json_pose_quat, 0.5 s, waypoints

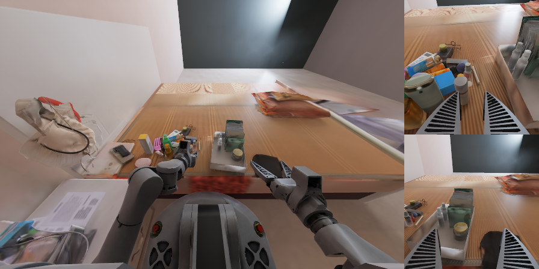R 336 -257 216, 93 0 -37, 1 -100 1, 119. L 482 89 110, 78 -13 -62, -17 -99 -1, 45. Base. Camera 46 27 643, 75 0 -66, 0 -100 0
{"right": {"position": [0.336, -0.257, 0.216], "rotation": [0.001, 0.827, 0.004, 0.563], "gripper": 0.119}, "left": {"position": [0.482, 0.089, 0.110], "rotation": [0.036, 0.896, -0.079, 0.436], "gripper": 0.045}, "base": [0.000, 0.000, 0.000]}

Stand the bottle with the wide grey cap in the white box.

{"left": {"position": [0.470, 0.121, 0.101], "rotation": [0.037, 0.896, -0.080, 0.436], "gripper": 0.046}}
